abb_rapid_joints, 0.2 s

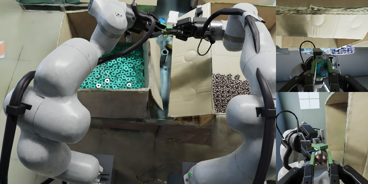R joints -3 15 1 -107 85 92 -30, 606 -60 418, 0 100 -8, 0 -8 -100, 28. L joints -8 6 -9 -108 -66 124 -80, 606 -36 416, 15 -84 -52, 98 18 -2, 28. Camera -18 38 1163, 38 2 -92, 8 -100 1
T_ROB_R: MoveAbsJ [-2.6,15.2,1.1,-107.2,84.9,91.5,-30.4], vmax, fine, tool0;
T_ROB_R: g_MoveTo 28.2;
T_ROB_L: MoveAbsJ [-7.6,6.3,-9.0,-107.7,-66.2,124.3,-80.0], vmax, fine, tool0;
T_ROB_L: g_MoveTo 27.8;

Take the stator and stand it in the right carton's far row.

T_ROB_R: MoveAbsJ [-2.6,15.4,0.9,-106.9,84.9,91.5,-30.3], vmax, fine, tool0;
T_ROB_R: g_MoveTo 0.4;
T_ROB_L: MoveAbsJ [-7.6,6.2,-9.0,-108.0,-66.3,124.4,-79.9], vmax, fine, tool0;
T_ROB_L: g_MoveTo 40.2;
